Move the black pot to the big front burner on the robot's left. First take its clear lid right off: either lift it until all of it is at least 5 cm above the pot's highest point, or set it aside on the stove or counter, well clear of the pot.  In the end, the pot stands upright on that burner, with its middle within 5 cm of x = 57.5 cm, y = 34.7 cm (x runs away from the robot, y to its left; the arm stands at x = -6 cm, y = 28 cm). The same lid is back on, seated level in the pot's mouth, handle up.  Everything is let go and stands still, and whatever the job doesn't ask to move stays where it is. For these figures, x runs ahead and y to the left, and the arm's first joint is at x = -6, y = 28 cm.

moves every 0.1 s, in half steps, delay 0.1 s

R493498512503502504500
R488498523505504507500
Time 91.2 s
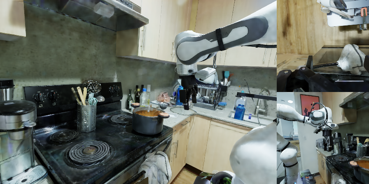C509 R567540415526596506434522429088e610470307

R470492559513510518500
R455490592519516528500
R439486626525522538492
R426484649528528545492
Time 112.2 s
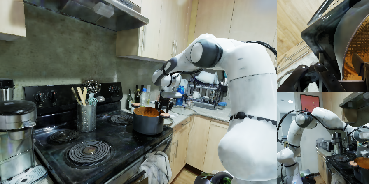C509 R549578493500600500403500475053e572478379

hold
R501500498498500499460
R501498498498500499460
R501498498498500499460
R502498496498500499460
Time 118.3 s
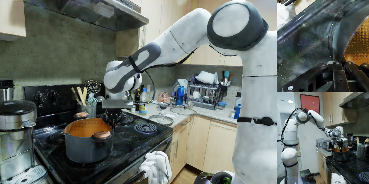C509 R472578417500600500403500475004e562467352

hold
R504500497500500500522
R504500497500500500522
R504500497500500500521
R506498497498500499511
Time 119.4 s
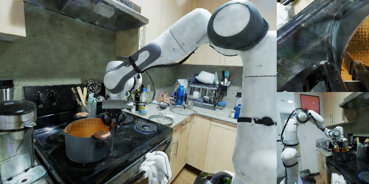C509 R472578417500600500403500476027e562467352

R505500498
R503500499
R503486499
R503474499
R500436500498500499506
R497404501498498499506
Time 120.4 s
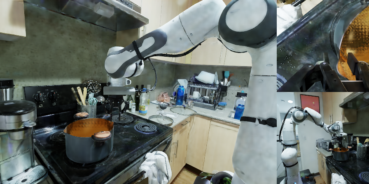C509 R474560418501600502403502476038e567465347

R570454606503498504500
R586484628506496506500
R590508637509496505500
R590516641512494507500
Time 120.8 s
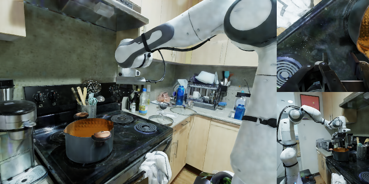C509 R486552432500600504403501477041e571464346

R588522645517494507500
R588528648518494505500
R589530650520494504500
R588530652520492504500
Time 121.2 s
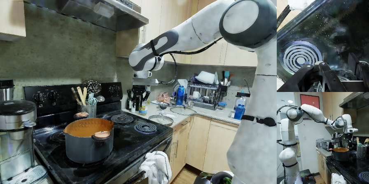C509 R503553452497599510403500477041e573464349

R589530655520492504505
R591530656519492503505
R589528659519494503506
R585526662519494503500
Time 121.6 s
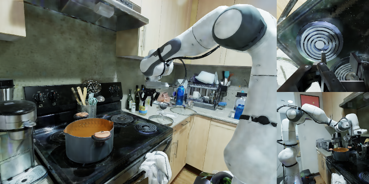C509 R520556472495598518403500476046e574466354

R581524666518494505500
R578526667517494507500
R579526670519494508500
R580530672520494506500
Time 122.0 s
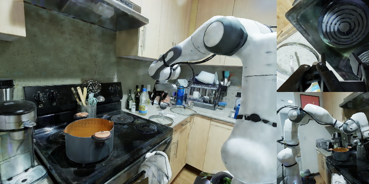C509 R536558492494596526403500476047e574469363

R579534674520494506500
R578540676520494506500
R572548678520494506500
R567558679520494506500
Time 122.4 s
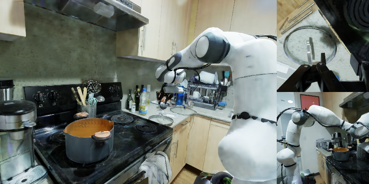C509 R551561512491594533403500475047e575475376

R549570667518494505505
R530580655518494505505
R508580632516494504500
R495578611513494505500
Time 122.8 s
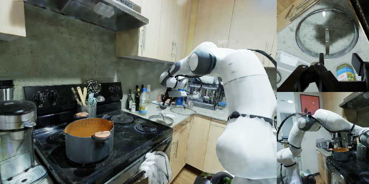C509 R562570531490592539403500475052e576486389

R487560586512494504500
R485544569512496504500
R486526551509496505500
R486516538507496504500
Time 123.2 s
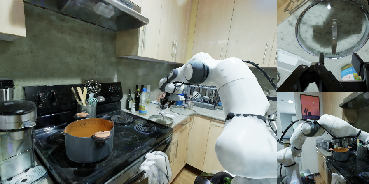C509 R563578540490590542403501474052e576495397

R488510530507496504500
R489510524505496503500
R489512521505496503500
R490516519504496505500
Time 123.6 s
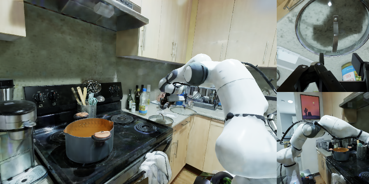C509 R563577542489590543403501474052e576497398

R491516518505496503500
R494512515
R497506510
R498500504
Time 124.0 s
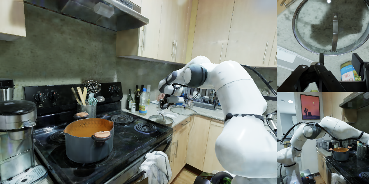C509 R561580544487589544404500472052e576499400

R498494499
R499494497
R500496496
R501498494
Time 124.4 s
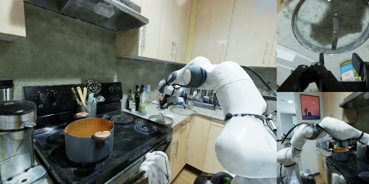C509 R561580545487588545404500472052e576500400

R501500494
R501500494
R501500494
R501500494
R501500494
R501500494
R501500494
R501500494
R501500494
R500498496
R500498496
hold
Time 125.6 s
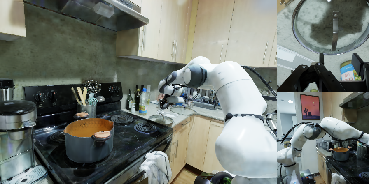C509 R561580545487588545404500472052e576499400

hold
hold
hold
hold
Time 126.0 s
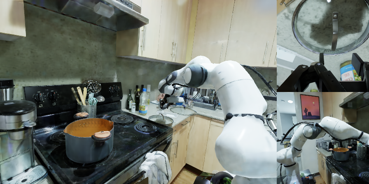C509 R561579544487589545404500472052e576499400

R499508506
R496516512
R493538521500496500500
R491558534
R489574546
R488580557
R489574562
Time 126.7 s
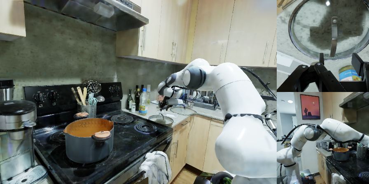C509 R560586545487589543404500471052e576503402

R489566562
R491550554
R493536546
R495520538
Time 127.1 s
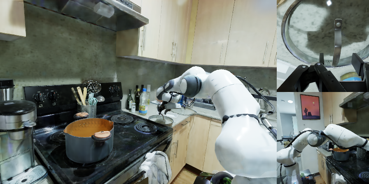C509 R559595549487589543405500470052e575511406

R497510530
R497504526
R498504521
R498506520
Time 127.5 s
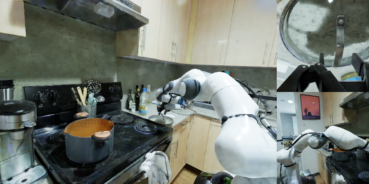C509 R559596551487589544405501470052e575515407

R498508517
R499508515
R498502512
R499494511
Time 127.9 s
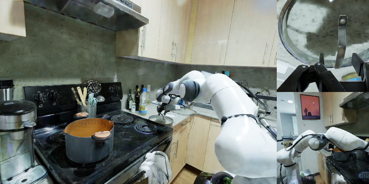C509 R559598553486589544405500470052e575517408

R499490506
R500490500
R499494497
R500500496
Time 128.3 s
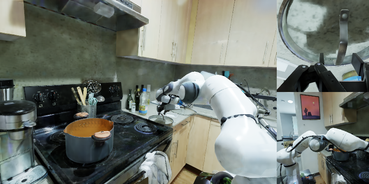C509 R558597554486588545405500470052e575519409

R501502494
R501502494
R500502496
R500502496
R500502496
R500502496
R500502496
R500500496
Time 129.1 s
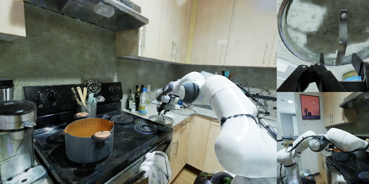C509 R558597554486588544404500470052e575519409

hold
R501496498
R501496498
R501496498
R501496498500498500460
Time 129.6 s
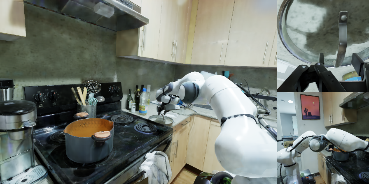C509 R558598554486589544404500470052e575519409

R501496498500498500460
R501498498500498500460
R501498498500498500461
R503500499500500500471
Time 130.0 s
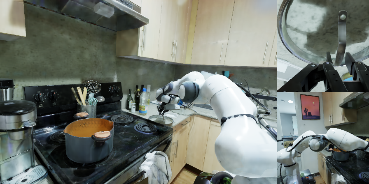C509 R558597553486589544404500470025e575518409

R502500501500500500481
R504500502500500500487
R504500502500500500487
R504500502500500500487
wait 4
R500488500
R499474502
R499434502
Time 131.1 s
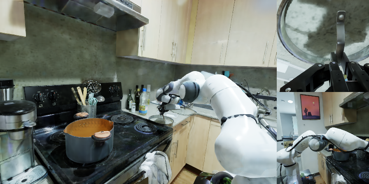C509 R559597553486589544404499471013e576518408

R497394501
R484346487
R471312473
R445318438503498499490
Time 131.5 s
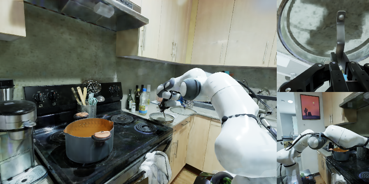C509 R559587553485589543405499469013e576513406

R421340403501496498490
R400378369
R393408349496496498490
R396422339498498499490
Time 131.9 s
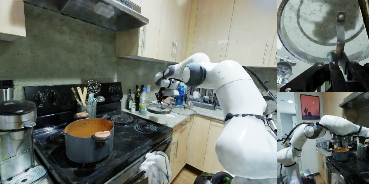C509 R547566543484589543406500465013e573496397

R402426340503498499490
R409426344506498501490
R412424348506498501490
R412420352508500502490
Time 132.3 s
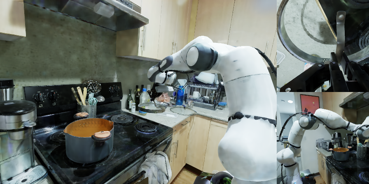C509 R529558520483590539408499461013e570480381

R410418356508500502490
R405418360510500503490
R401420363509498505490
R399424364511498506490
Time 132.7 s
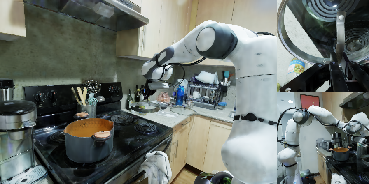C509 R514551498483591538410500457013e570471366

R396430364511498506490
R395436366510498507490
R394442368510498507490
R393448370508498507490
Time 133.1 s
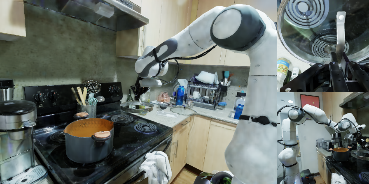C509 R498545476481591538412501453013e572465353

R391452373508498507490
R389460372507498508490
R388464374507498508490
R388468374505498507490
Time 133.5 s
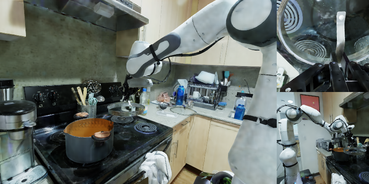C509 R481544454480590538414502449013e574463344

R388468376505498507490
R387468377505498507490
R387466377505498507490
R396466389505500507490
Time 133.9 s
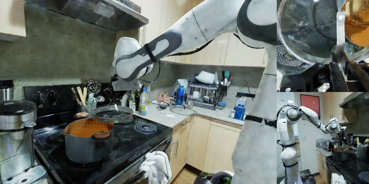C509 R464545432478590537416502445013e573463340

R401464401503500506490
R416464425503502506490
R426462444502502508490
R436462470502504508490
